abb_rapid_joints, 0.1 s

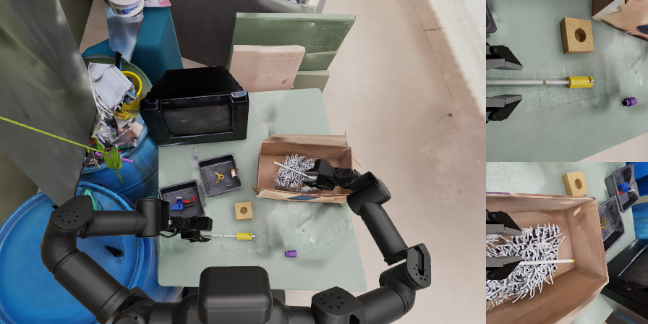R joints -40 -61 46 -91 -25 21 54, 505 -277 137, 27 60 -75, 95 -30 9, 29. L joints 76 126 35 -124 52 15 -10, 290 114 61, 0 -54 -84, -100 2 -1, 35. Camera 76 -7 1314, 38 -1 -92, 2 -100 2
T_ROB_R: MoveAbsJ [-39.5,-61.1,46.1,-91.2,-25.4,20.8,53.8], vmax, fine, tool0;
T_ROB_R: g_MoveTo 29.0;
T_ROB_L: MoveAbsJ [75.9,126.4,35.2,-124.0,52.4,15.0,-10.3], vmax, fine, tool0;
T_ROB_L: g_MoveTo 34.9;

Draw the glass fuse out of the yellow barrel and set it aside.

T_ROB_R: MoveAbsJ [-38.5,-63.7,44.8,-102.4,-28.9,29.9,48.1], vmax, fine, tool0;
T_ROB_R: g_MoveTo 30.3;
T_ROB_L: g_MoveTo 36.2;
